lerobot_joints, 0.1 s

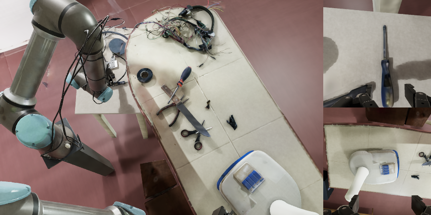R joints 44 -128 111 -95 -70 -42, 372 -333 434, 49 -2 -87, 0 100 -2, 87. L joints 111 -32 132 -199 -98 -135, 368 509 -230, 19 -8 -98, -41 -91 0, 57. Camera 250 -163 1149, 18 27 -95, 83 -55 0
{"right_j1.pos": 43.9, "right_j2.pos": -127.8, "right_j3.pos": 110.9, "right_j4.pos": -95.5, "right_j5.pos": -70.0, "right_j6.pos": -42.3, "right_grip.pos": 100, "left_j1.pos": 111.0, "left_j2.pos": -31.7, "left_j3.pos": 132.2, "left_j4.pos": -199.1, "left_j5.pos": -98.2, "left_j6.pos": -135.5, "left_grip.pos": 65}

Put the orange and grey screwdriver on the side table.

{"right_j1.pos": 43.9, "right_j2.pos": -127.8, "right_j3.pos": 110.9, "right_j4.pos": -95.5, "right_j5.pos": -70.0, "right_j6.pos": -42.3, "right_grip.pos": 100, "left_j1.pos": 111.1, "left_j2.pos": -32.0, "left_j3.pos": 132.5, "left_j4.pos": -199.0, "left_j5.pos": -98.2, "left_j6.pos": -135.4, "left_grip.pos": 66}
